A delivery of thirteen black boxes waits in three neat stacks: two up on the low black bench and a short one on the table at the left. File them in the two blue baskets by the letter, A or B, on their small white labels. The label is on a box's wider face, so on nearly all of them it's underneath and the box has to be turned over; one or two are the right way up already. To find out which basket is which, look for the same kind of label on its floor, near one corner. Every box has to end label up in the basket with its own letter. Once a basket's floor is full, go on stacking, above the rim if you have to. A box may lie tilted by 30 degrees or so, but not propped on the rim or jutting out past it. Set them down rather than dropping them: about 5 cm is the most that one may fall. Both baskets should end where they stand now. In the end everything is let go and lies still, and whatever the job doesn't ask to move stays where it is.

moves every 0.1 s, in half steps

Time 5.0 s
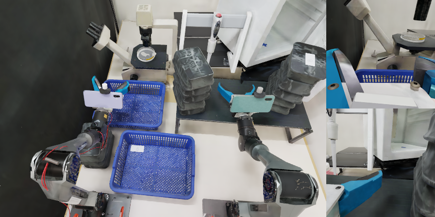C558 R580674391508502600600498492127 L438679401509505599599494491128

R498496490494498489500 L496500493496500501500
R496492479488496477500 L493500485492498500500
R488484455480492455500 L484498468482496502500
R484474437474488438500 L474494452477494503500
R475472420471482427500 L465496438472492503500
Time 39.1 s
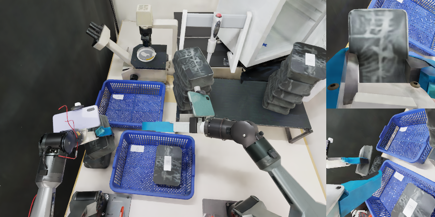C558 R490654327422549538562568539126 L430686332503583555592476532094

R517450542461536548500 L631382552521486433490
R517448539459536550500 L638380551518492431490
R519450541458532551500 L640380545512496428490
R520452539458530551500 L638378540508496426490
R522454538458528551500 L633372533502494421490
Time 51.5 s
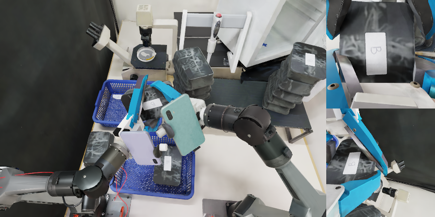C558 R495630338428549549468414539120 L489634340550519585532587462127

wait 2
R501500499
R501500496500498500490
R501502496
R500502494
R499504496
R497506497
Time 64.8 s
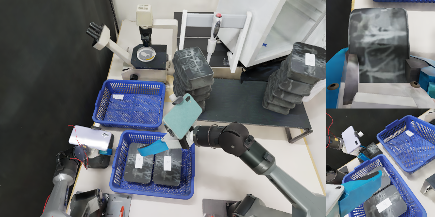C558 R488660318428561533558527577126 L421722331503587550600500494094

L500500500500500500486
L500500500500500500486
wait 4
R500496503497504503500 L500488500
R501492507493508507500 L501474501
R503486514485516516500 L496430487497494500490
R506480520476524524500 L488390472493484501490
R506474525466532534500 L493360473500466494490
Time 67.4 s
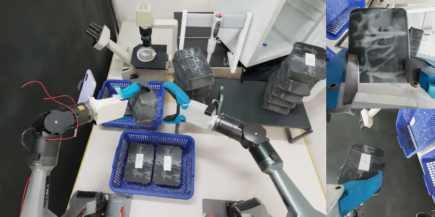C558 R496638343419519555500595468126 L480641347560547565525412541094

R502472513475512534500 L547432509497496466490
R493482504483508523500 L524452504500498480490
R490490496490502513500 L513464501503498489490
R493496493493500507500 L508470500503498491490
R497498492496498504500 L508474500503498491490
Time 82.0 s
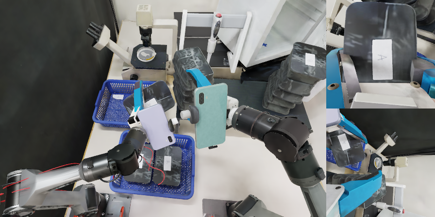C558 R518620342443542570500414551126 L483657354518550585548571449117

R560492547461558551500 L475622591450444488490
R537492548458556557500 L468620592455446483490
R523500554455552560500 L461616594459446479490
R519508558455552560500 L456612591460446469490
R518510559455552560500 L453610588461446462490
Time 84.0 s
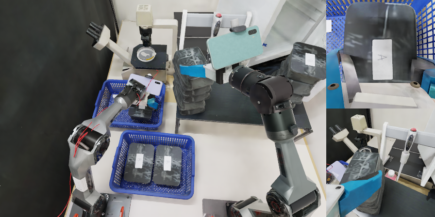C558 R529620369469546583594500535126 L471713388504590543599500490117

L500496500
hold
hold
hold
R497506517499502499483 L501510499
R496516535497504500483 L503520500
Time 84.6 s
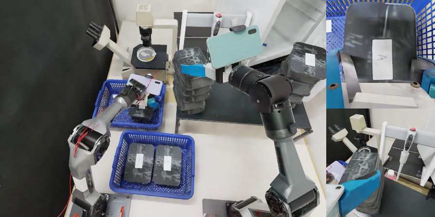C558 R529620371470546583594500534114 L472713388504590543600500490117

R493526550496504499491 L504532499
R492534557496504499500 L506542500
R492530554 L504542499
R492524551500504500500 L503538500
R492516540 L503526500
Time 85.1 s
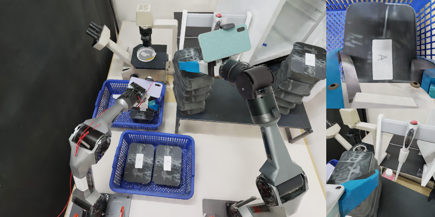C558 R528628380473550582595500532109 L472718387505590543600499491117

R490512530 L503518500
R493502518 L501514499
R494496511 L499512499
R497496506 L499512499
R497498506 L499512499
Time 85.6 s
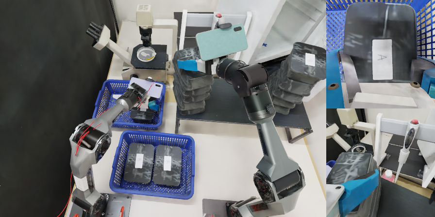C558 R527630383473551582595500531109 L472719388505590543600499491117

R497498506 L501510499
R497498506 L501508499
R497500503 L500504500
hold
hold
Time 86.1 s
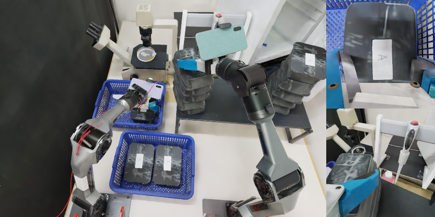C558 R527630384473550583595500531109 L473720387504590543600500490117

hold
hold
hold
R499498499500498500469 L499500499500500500514
R499498499500498500469 L500500500500500500511
R501498499500500500483 L499500499500500500508
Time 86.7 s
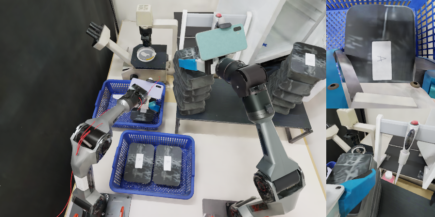C558 R527630384473549583595500531094 L473720388505590543599500490126

R501500499500500500485
R500500497500500500485
R500500497500500500486
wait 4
R500488500 L499488501
R500478500 L497476500
R483446478503496520490 L473436485496490490500
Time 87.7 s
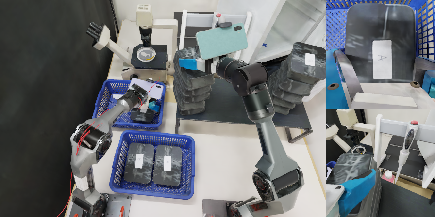C558 R527629383473550582595501530093 L472719387504590543600500490126

R466418455506494540490 L450402471493482479500
R437418433498492565490 L436380451488470461500
R417422422490490585490 L433378434488466449500
R410444420478492594490 L454380421492464439500
R410462423470492596490 L474382413494466435500
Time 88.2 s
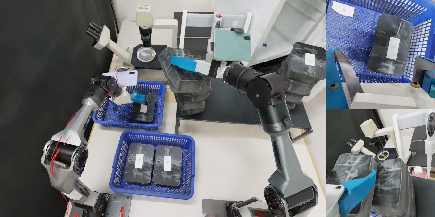C558 R514619369450540577584544532093 L459694377521588543594470515126

R421482426460496592490 L509384414499468432500
R431494430456498588490 L540380416502468429500
R448510438451502584490 L560382419505466429500
R463524444447506580490 L570382420504464428500
R480536455446512575490 L567384420501462425500
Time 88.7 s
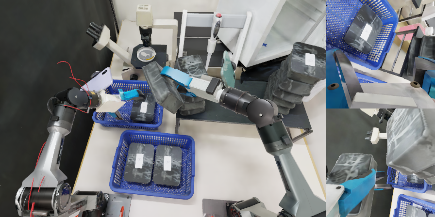C558 R502627354431532565547588507093 L466670360546570555565431533126

R493544462443516573490 L557382422501462422500
R504548467446518570490 L566378424502470421500
R512550473446520567490 L577376430502480421500
R513536481457518556490 L596382437502494426500
R510522487465516544490 L606386447501504431500
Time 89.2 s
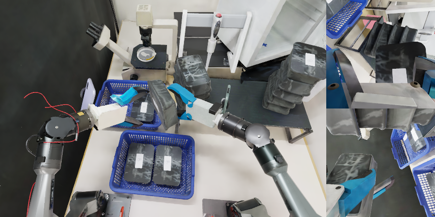C558 R502642347427528562511595470093 L478650346562544565522411539126

R507498496480510528490 L587418468501506450500
R506484500492506517490 L568446485498504467500
R501478501497502511490 L537470500498502482500
R501478501499502510490 L518482504497500489500
R499480501500502508490 L509492503499500493500
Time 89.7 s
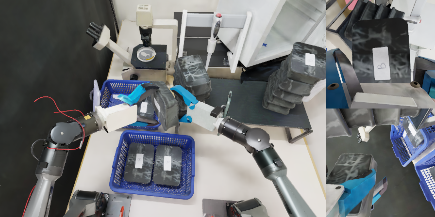C558 R503643346427526563501593462093 L490640342572529563506407537126

R497482500499502507490 L506492503497500494500
R500484500 L506492503497500494500
R499488499 L507492501497500494500
R497492497 L506492503
R496492499 L503492503
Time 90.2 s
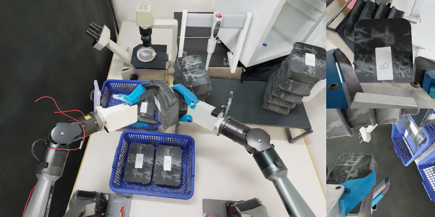C558 R504642346427525564498592461093 L491639342572529563504408538126

R497494500 L501494501
R500494500 L501494501
hold
hold
hold
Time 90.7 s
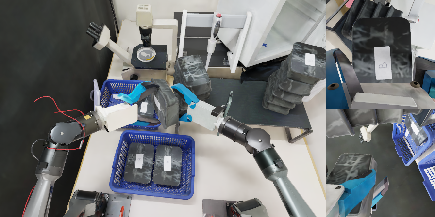C558 R504641346427524564497592462093 L491638342572528563503407538126

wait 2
L509502503
L517504505499500499500
L524506510
L528508514499500499500
L530510515
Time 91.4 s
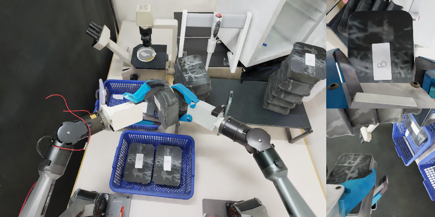C558 R504641346427524564497592462093 L495638342574527562502407538126

L530510515
L526510514
L520506511
L510506510
L503504506
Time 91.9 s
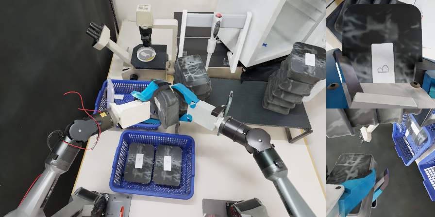C558 R504641347427524564497592462093 L501639345574527562501408539127

L500506503
L499506501
L499506501
L499506501
L499506501
L499504501
L499504501
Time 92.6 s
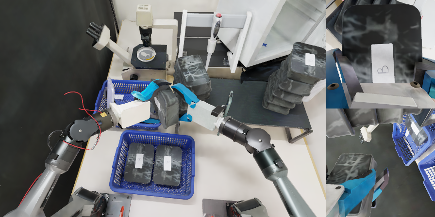C558 R504641347427524564497592462093 L501639345573527562502408538127

L500504500
L500504500499500499475
L500504500499500499475
L500506500500502500479
L501504499499502499479
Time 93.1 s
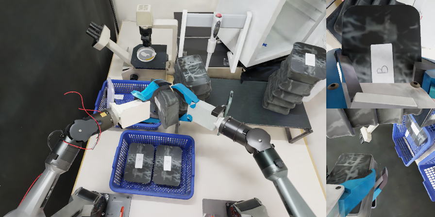C558 R504641347427524564498593462093 L501639345573527562502408538123

L503504497499502499479
L503504497
L500504497
L500502497
hold
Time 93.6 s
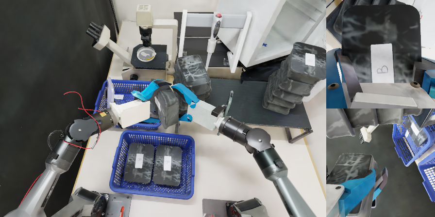C558 R504641347427524564498593462093 L501639345574526562501407538123

L501504499
L501504499
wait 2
R499500501500500500516
R499500501500500500516
R500500500500500500511
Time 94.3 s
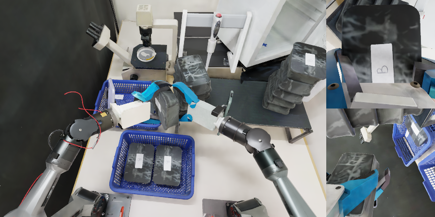C558 R504641347427524564498593462107 L501641345574528561502408539123

L499494501
L499494501
L497494503
R510502501 L497494503
R521504504 L497494503
R541494493513494487500 L492496500509500508490
R556486480527488476500 L484496499514504517490
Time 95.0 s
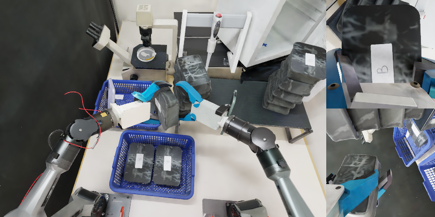C558 R507640347427524564497593463108 L501641345574528561503408539123

R546480459545480454500 L482498502533510538490
R529482445557474439500 L480492503550516555490
R515494442563472427500 L482490510564520569490
R512508448563472422500 L482492513567524574490
R505524458560472422500 L482492516569526579490
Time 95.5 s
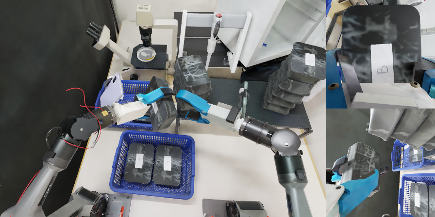C558 R512633336425527560535594502108 L497643345569536562540409509123

R498534465559470420500 L479492516567526580490
R484544473556466423500 L478492517567528580490
R477546480554464427500 L475492517566528581490
R476544490556466432500 L475490520563530581490
R477540503556466434500 L475488520562532583490
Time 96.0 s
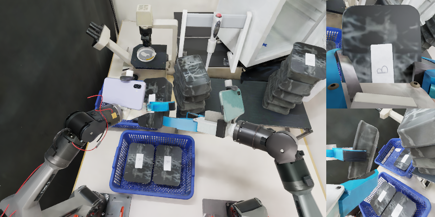C558 R506638325426541553567552553108 L493645347559548565580456460123

R482536510560466436500 L475484523560532584490
R486534511560466436500 L475482523560532584490
R487532510559466437500 L475480526559532583490
R492526509557468439500 L473478527557530584490
R496520510548474451500 L479476524547524569490
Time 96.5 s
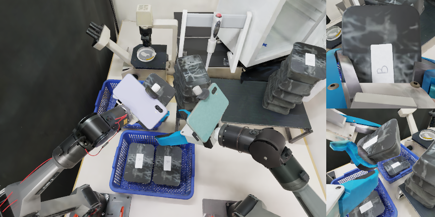C558 R502642322430551550559501581108 L489646350546555570574520436123

R499518513538480461500 L483476520537518553490
R502518516522490474500 L487476516524510529490
R504516518514496483500 L493476510516506515490
R504514518508500489500 L497476509511504506490
R504512518506500491500 L499476507510504504490
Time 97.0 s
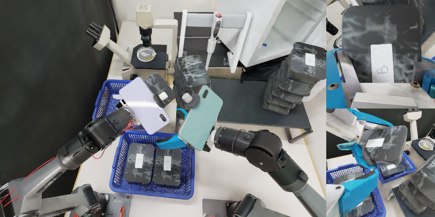C558 R502643322432553551552486584108 L487646351541555573565538435123

R503512517506500491500 L499476507509504503490
R503512517506500491500 L499476507509502503490
R503510514506500494500 L499480507507502501490
R502506510 L500488506
R500502506 L500494503
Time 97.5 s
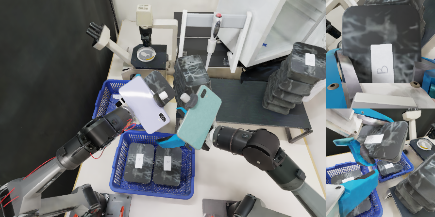C558 R502644323434554552552483584108 L487643352541554574564541435123

R499502504 L501496501
R497502503 L501496501
L501496501
hold
hold
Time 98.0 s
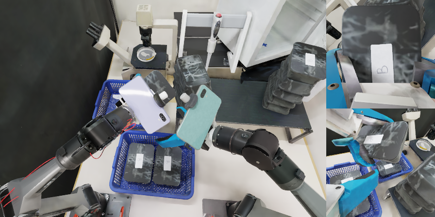C558 R502644324434554552552482584108 L487643352541553574564541435123

hold
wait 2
R511494508499504499500 L506518489491496497490
R521490518499510499500 L511538477483492492490
R544478541499520499500 L521580453463482483490
R566468562500530500500 L526618433447474479490
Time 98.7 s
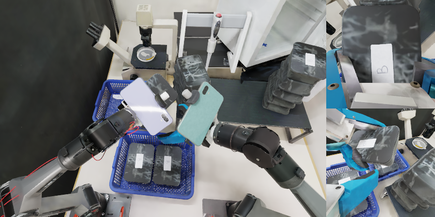C558 R505643328437554556556482581108 L490647349542557571569531435123

R581464583499538499500 L530646418436466479490
R587466594499544499500 L533658406432462481490
R587470602497546500500 L533658401431456482490
R583474607494548503500 L533656398433452485490
R573472608492548509500 L530652392435448486490
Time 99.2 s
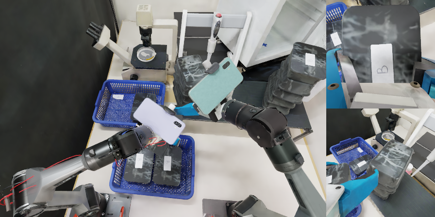C558 R519637347454554571576482563108 L498672333536576555585498447123

R563470610492548514500 L527648387433446488490
R552476604489546520500 L522640395446448498490
R543480596488544524500 L517632405459450507490
R533488569489534520500 L506598433477464512490
R527494546490526516500 L493568459490476513490
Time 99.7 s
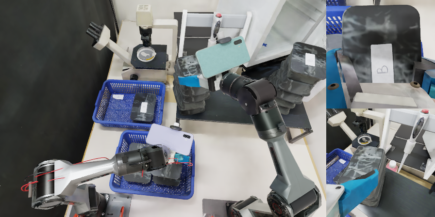C558 R527633369471555578593496538108 L506697315524589539596483480123

R520496520494516509500 L483536483497486511490
R517494505496508504500 L480520492499490510490
R513494498 L479514493497492509490
R511492497 L477512492497494506490
R508494494 L480510492497494506490
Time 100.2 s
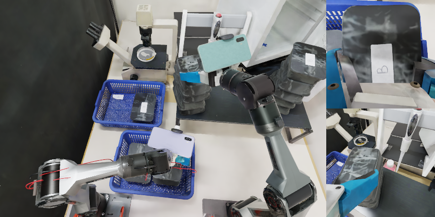C558 R529633372474556579595499532108 L506701314520589540597485483123

R508496494 L480512492497494506490
R506496494 L483510495497496506490
R501496496 L487508496
R500496497 L491504497
R500496497 L496502499
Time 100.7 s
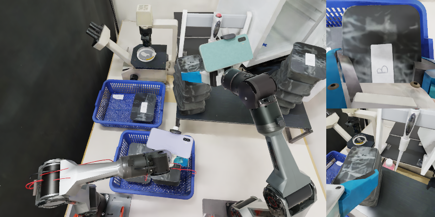C558 R530633372475556579595499531108 L503702313517590539598488485123

hold
hold
hold
R496510518500508500500 L503514497501498501490
R495522537497516500500 L503526494501496504490
R491536555497518500500 L504538493503494508490
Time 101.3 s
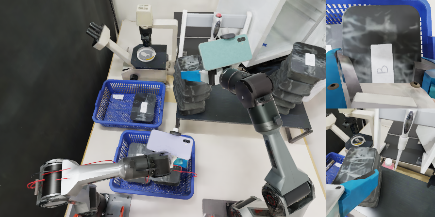C558 R530635374478557579596501527108 L503704312515591540599490487123

R486548565497516497500 L508542494506494508490
R488544558500510497500 L508536497504496507490
R489532548503506497500 L507528499504496504490
R490516530 L507516501
R493510518 L509508503
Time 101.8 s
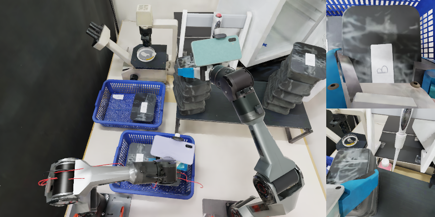C558 R529641382483558580598500520108 L503710311509590542599495490123

R494510511 L509502503
R494510509 L509500503
R494510509 L509500503
R494510509 L509500503
R496510507 L507500501
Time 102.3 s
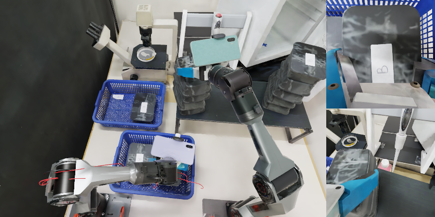C558 R529642383484558580598499520108 L503710311509590542599495490123

R497506503 L504500501
hold
hold
hold
hold
R500500500500500500470 L500500500500500500514
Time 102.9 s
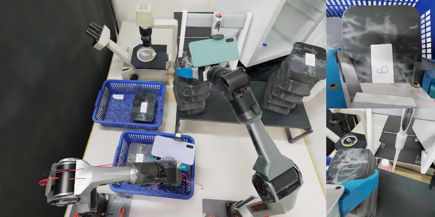C558 R528642383484558580598499520102 L504710311510590542599494489123

R500500500500500500470 L500500500500500500506
R500500500500500500484
R501502499499500501485
R501502499499500501485
R501502499500500500485
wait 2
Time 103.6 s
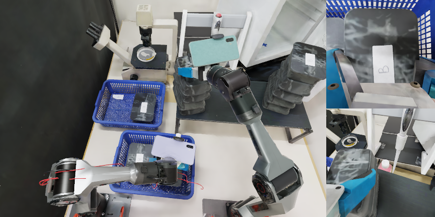C558 R528642384484557580598499521093 L504710312510590543599494489127

hold
hold
hold
R500492497 L499490501499502499500
R500482497 L499478504497502494500
